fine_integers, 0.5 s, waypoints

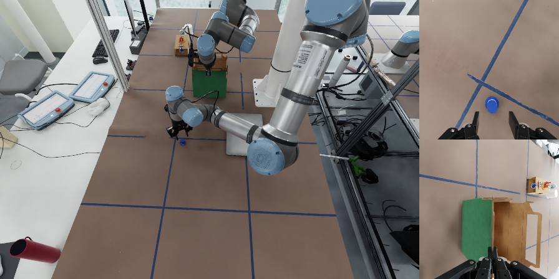R 422 74 250, 0 -58 -82, -1 -82 58, 4. L 558 420 67, 0 0 -100, -89 -46 0, 55. Camera 378 1109 1013, 2 -58 -82, -100 -4 -1
42151,7417,24950,25263,-167,8,383,55790,42036,6717,26789,-16380,-5,5523

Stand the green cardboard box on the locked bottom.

42085,7692,24925,25287,-129,25,21,55808,42038,6719,26787,-16389,-5,5476
